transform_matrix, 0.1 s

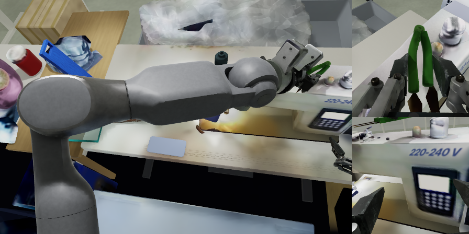R 421 -338 220, 93 24 -27, 25 -97 -1, 88. L 577 -258 289, 49 -65 -57, -80 -61 0, 30. Camera 154 -2 870, 44 18 -88, 8 -98 -16
right matrix: 0.262 0.247 0.933 0.421 0.053 -0.969 0.242 -0.338 0.964 -0.014 -0.267 0.220; gripper: 0.088
left matrix: 0.350 -0.796 0.495 0.577 -0.453 -0.606 -0.654 -0.258 0.820 0.004 -0.572 0.289; gripper: 0.030

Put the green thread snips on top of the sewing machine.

left matrix: 0.347 -0.795 0.497 0.582 -0.451 -0.606 -0.655 -0.265 0.822 0.003 -0.569 0.282; gripper: 0.000
